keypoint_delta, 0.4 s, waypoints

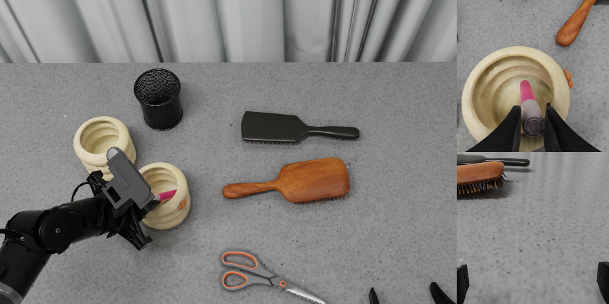R 292 820 172, -10 33 94, 99 0 10, 100. L -142 744 312, 46 73 51, 62 14 -77, 16. Camera 861, -1 88 48, 100 1 0

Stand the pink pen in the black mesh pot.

R500500500 L495490498491498511511503486
